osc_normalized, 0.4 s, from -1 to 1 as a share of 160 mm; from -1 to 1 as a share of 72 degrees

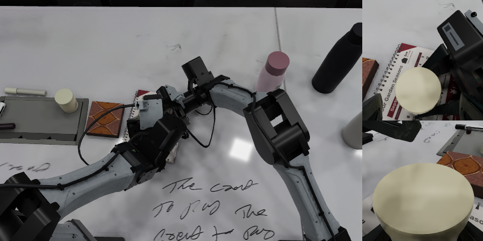R 349 131 41, -42 88 -22, 90 43 -2, 49. L 323 126 112, 82 10 -57, 12 -99 1, 72. Camera -47 33 900, 42 2 -91, 2 -100 -1

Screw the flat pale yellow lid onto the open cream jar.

[0.000, 0.000, 0.000, 0.000, 0.000, 0.000, 0.86, 0.094, 0.025, -0.077, 0.007, 0.007, -0.038, -0.44]
